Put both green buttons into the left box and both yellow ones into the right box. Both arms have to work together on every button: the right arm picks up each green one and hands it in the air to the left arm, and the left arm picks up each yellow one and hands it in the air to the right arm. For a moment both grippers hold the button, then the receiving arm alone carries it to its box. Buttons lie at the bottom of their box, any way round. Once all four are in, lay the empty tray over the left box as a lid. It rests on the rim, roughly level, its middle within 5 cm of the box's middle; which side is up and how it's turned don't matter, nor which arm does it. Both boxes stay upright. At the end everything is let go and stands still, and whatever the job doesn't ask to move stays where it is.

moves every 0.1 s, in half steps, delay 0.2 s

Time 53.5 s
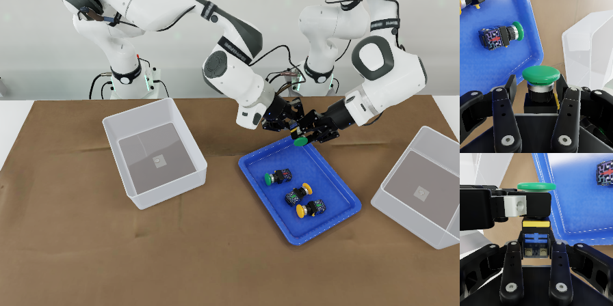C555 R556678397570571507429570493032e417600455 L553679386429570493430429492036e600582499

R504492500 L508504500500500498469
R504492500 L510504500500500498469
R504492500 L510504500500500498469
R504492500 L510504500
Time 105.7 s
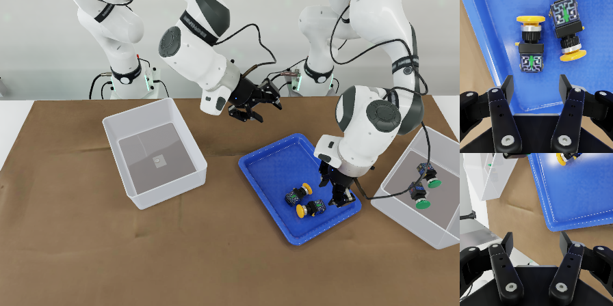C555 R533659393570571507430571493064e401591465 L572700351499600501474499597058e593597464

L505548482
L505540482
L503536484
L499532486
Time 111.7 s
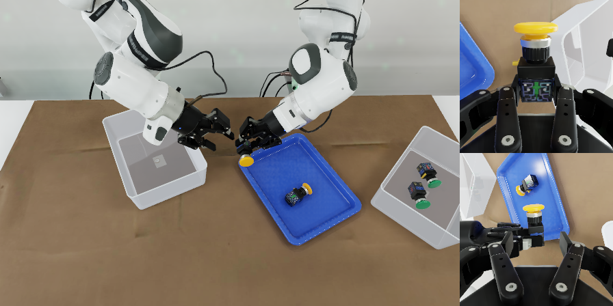C555 R501664371567574503426568496064e391591465 L512681382432573495427432497040e590586488

R496494506502490492500 L481478517502492508490
R496494506502490492500 L485478515500494506490
R498494506500490492500 L487478513500496506490
R498494508500490492500 L487478513500496506490
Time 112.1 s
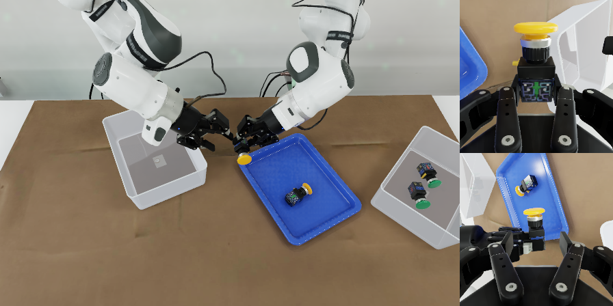C555 R500664371567574503426567496064e391591465 L510680383431572494428431494040e590585489

R500494506502492492500 L487478511500496506490
R504494504502494490500 L489482512
R508492504502496492500 L494488510
R510494504502498492500 L498494506
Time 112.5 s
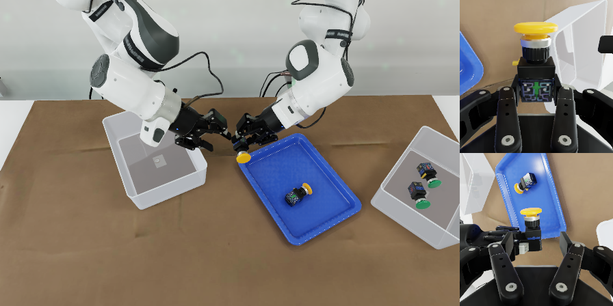C555 R499664371567574505427568493064e390591464 L509679383430571493430429493040e591585490

R508496504
R504498502
L500504496
L500502496
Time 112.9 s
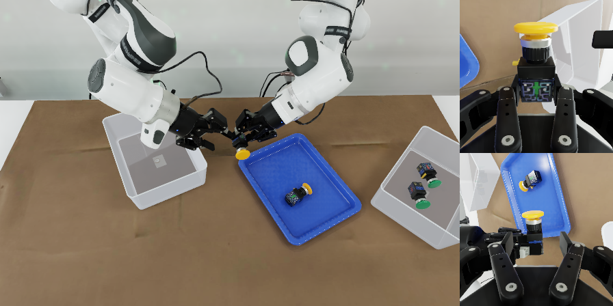C555 R500664371570571508430571493064e389592463 L509677385429570493430429493040e591584492

L500502496
L500502496
L500502496
L500502496
L500502496
L500502496
L500502496
L500502496
L500502496
L500502496
L500502496
L500502496
L498502496
L498500496
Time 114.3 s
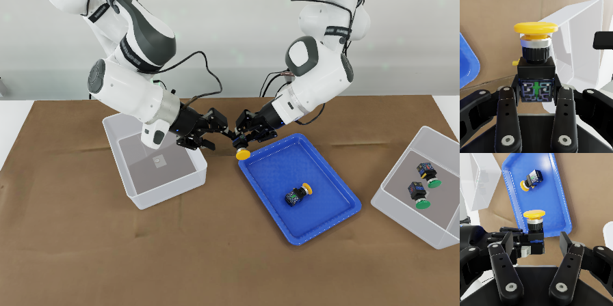C555 R500663371570571508430571493064e388592463 L509678385429570493430429493040e591584492

L498498496
L498498496
L498498496
hold
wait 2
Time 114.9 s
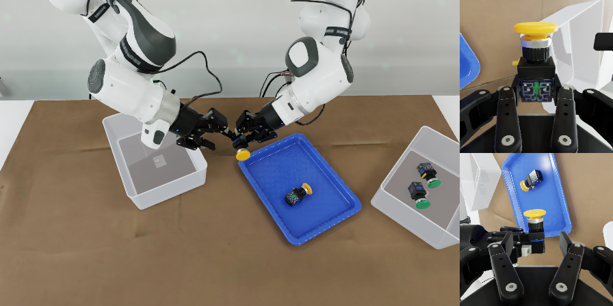C555 R500663371570571508430571493064e389592463 L509678384429570493430429493040e591584492

hold
hold
hold
hold
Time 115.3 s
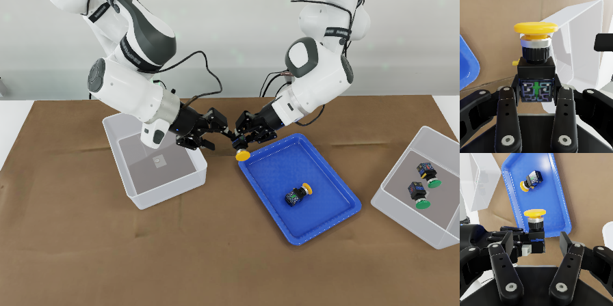C555 R500663371570571507429570493064e389592463 L509678384429570493430429493040e591585491

hold
R518516503
R532530505
R552544506
R562552507500498500500
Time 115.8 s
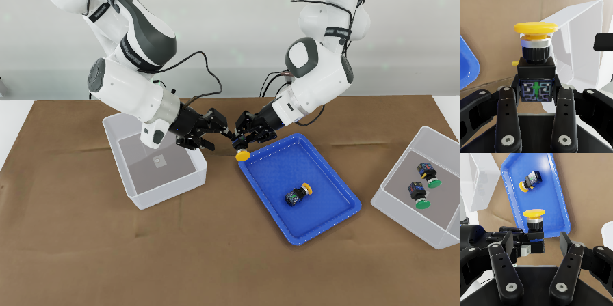C555 R500664371570571507429570493064e389592463 L509678384429570493430429493040e591585491

R564550507
R558546505
R550540500
R538532498504498496500
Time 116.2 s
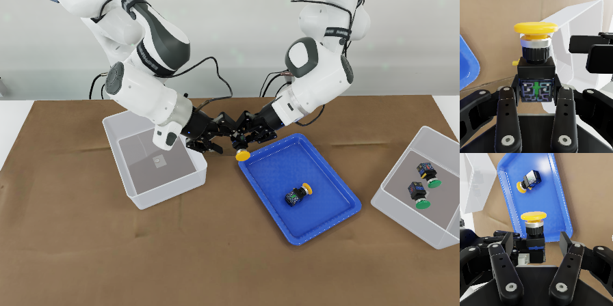C555 R507670373569573505428569491064e393593461 L509678384429570493430429493040e591585491

R534530496504498496500
R532530495506498496500
R532532497506496498500
R534532498504496498500
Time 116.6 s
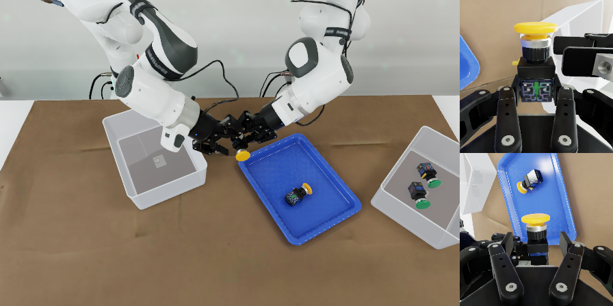C555 R510673373569572504428569491064e394593460 L509678384429570493430429493040e591585491

R536530498504498498500
R538530496504498496500
R534528496506498498500
R528526497506498498500
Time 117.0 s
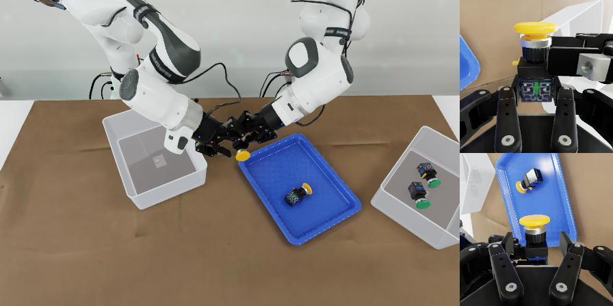C555 R512675373569572504428569490064e395594458 L509678384429570493430429493040e591585491

R524520495506498498500
R524516495506498498500
R522516495506498498500
R522516495506498498460
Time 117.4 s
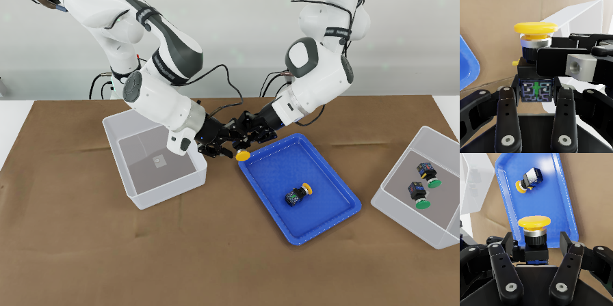C555 R512676374569572505428569490064e395595457 L509678384429570493430429493040e591585491

R522514493506498496460
R516514493504498496460
R510514494504498496460
R508508498504498496469 L496500504
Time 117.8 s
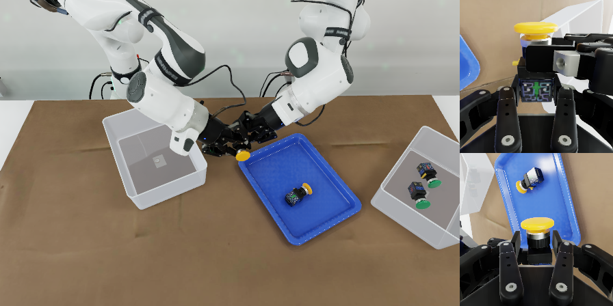C555 R514677373568573505428569491031e395597455 L509678384429570492430429493040e591585491

R504506502502498498469 L492498508
R502502504502500500470 L490494510
L488492509
R500500504 L488492509
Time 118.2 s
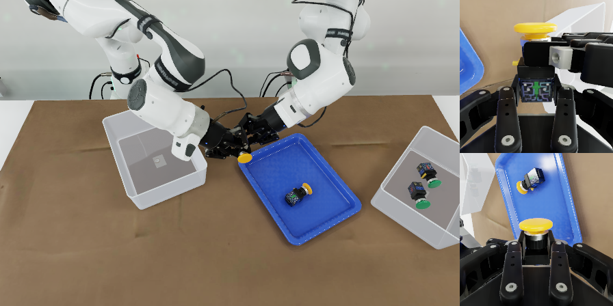C555 R515678373570571507429570491030e394599453 L510679383429570492430429492040e591585491

R500500504 L488492509
R500500504 L488492509
R500500504 L488492509
R500500504 L488492509
R500500504 L488492509
R500500504 L488492509
R500500504 L488492509
R500500504 L488492509
R500500504 L488492509
R500500504 L488492509
R500500504 L488492509500502500524
R500500504 L488492509500502500524
R500500504 L488492509500502500524
R498500504 L490492508500502500520
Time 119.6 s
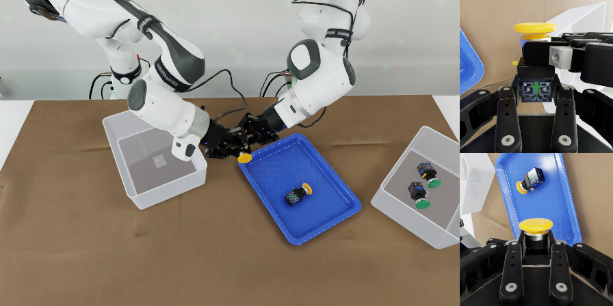C555 R515678373570571507429570491030e394599452 L510679383429570492430429492042e591585491

R496498502 L498496504500500498507
R496498502 L506498500
R496496502 L508500500
R496498502 L508500500
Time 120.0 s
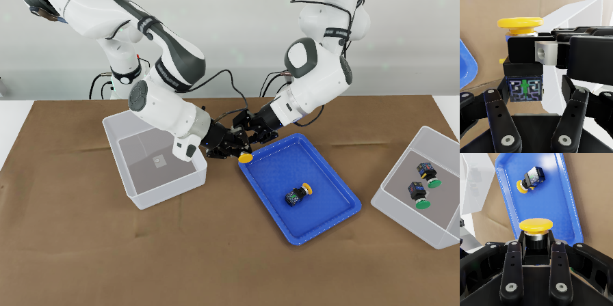C555 R516678373570571507429570492030e394599452 L508678384429570493430429494064e591585491

R496498502 L508500500
R496498502 L508500500
R496498502 L506502500
R496498502 L506502500
R480486501 L520488503
R464474500 L532474503
